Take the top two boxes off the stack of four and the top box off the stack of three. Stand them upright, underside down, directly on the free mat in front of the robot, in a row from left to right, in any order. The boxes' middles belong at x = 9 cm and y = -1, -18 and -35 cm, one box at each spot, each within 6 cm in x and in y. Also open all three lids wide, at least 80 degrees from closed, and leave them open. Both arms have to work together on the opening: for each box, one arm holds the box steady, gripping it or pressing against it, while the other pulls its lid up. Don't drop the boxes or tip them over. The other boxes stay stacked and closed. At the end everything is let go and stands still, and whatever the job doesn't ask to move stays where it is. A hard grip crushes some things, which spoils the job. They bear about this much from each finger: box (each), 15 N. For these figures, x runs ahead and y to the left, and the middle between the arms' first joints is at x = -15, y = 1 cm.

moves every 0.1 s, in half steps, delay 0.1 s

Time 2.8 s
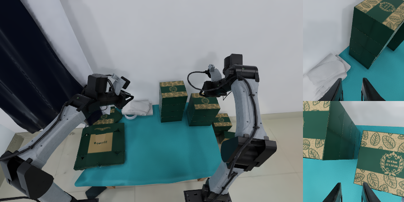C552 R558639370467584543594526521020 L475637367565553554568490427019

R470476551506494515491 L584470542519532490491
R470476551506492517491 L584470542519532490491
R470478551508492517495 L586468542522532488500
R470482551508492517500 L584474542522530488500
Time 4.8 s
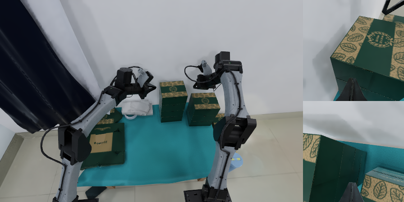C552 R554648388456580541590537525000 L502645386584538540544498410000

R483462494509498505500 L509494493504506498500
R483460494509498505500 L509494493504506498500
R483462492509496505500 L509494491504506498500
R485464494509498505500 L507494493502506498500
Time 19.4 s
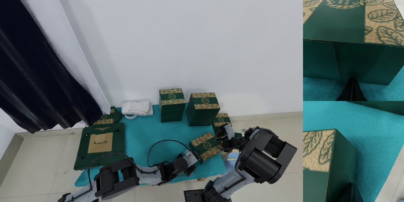C552 R585702333447573543582531549000 L555707312580538547552498414000

R481494490495504507500 L487488505
R481496490495504507500 L487488505
R481496492495504507500 L487488505
R481496492495504507500 L487488505
R481496490495504507500 L487488505
R481496490495504507500 L487488505
R481496492495504507500 L487488505
R481496492495502507500 L487488505
R481496492495502507500 L487488505
R483496492495502507500 L487488505
R481496492495502507500 L487488505
R485494492495502507500 L485486504
R489494495495502507500 L484486502
R498492500495502507500 L478482499
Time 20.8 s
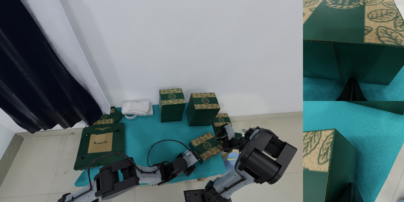C552 R585702333447573543582531548000 L555707312580537547551498414000

R506490503495502507500 L474478497
R515480510497502506500 L470466496
R524470515 L468452494
R532448522506502497500 L471426493
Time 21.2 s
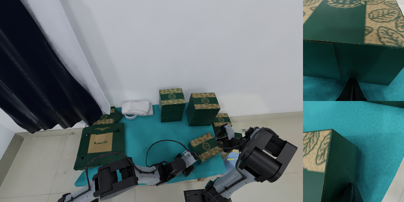C552 R583701331442572538579540545000 L552707312580539547551499414000

R539432529511502491500 L473402489
R540412539514502488500 L473382493504504500514
R535394544514504486500 L466378498506506503506
R521376557514504484500 L455378521507508505500
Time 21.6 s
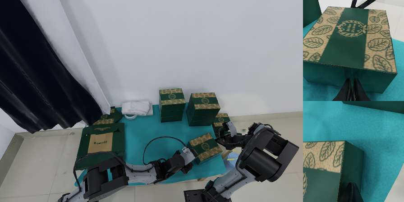C552 R584693332440571536578544544000 L549693313579539547552499414008

R506366567512506481500 L447380538511512509500
R487362575510508481500 L442382552513516512507
R479360574506510485500 L445378556515520512507
R476360570504514486500 L453366555515524510508
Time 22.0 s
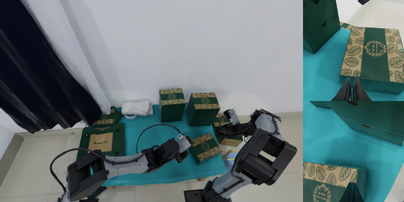C552 R581675342442573536579541545000 L539679324576545547550505414009

R476360568504514484500 L459352554517526506506
R474366565502516484500 L460350552519528506508
R472370567502516484500 L458356551521528507505
R472404565502516486500 L456390547519528506508
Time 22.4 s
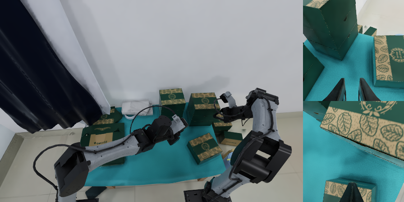C552 R573656352446576536582538543000 L531662339575550544544512411019

R474442563499516488500 L456418545519528506506
R479470556495516489500 L460442536517526508500
R481482556495516489500 L464460536517526510507
R481484560499516488500 L465482538515526512507
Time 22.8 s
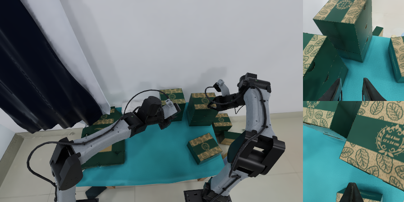C552 R566652359448579534584539538000 L523652350576550542537520409028

R478486564502516486500 L464502546514526514500
R488484549503514488500 L477518527509522513500
R488484551505514489500 L477522527509524513507
R487482559505514489500 L474516531509524513507
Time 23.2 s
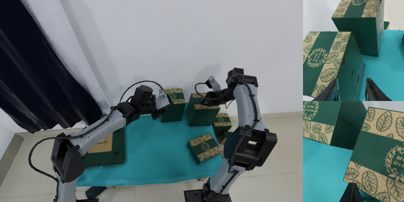C552 R560654366451581532586538534000 L516653360575553540530526408035

R478484568505512489500 L467510544511524513500
R487482555507512489500 L474508531509520509500
R487482555507512489500 L476510531511522509507
R485480559507512489500 L476514531509524511507
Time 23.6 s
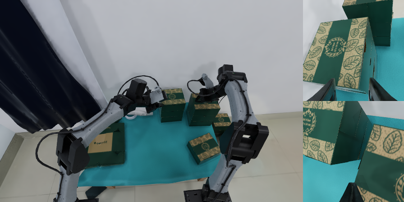C552 R555656372454584530588537531000 L510654370574555538523532408041

R478482566507512489500 L473514541511524513500
R486482553507512489500 L476514531509520511500
R493488545509512491500 L483518522509518507500
R499488542511512491500 L493520509507518507500
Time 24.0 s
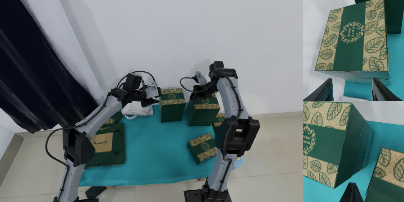C552 R550659378456585528589536528000 L504656379573558537517537409044

R497490542511510491500 L493524507503518506500
R497494540509508491500 L493526507501516506500
R500488538511508491500 L494522503502514504500
R506480535513506491500 L498516496502512502500
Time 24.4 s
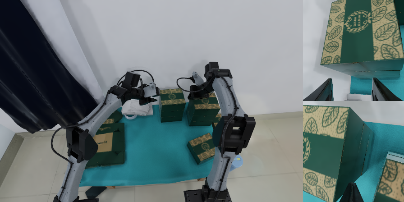C552 R547662381458586527590536526000 L501660383572560535512539409044

R508478531515506492500 L503514490500512502500
R508480531515506494500 L508516487500510502500
R507486527515506494500 L505522489498510502500
R505494523511504493500 L505528489498508502500
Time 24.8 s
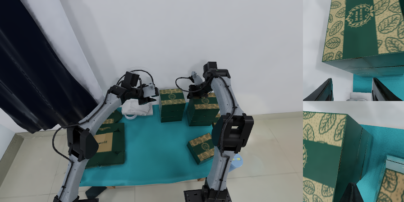C552 R547662383459586530590534526000 L501660384572560535510541409044

R506500517509504493500 L503532488496508502500
R506494515509504493500 L504532486494508501500
R509490513507504495500 L502532482494508503500
R509482513509504495500 L504530482494508503500
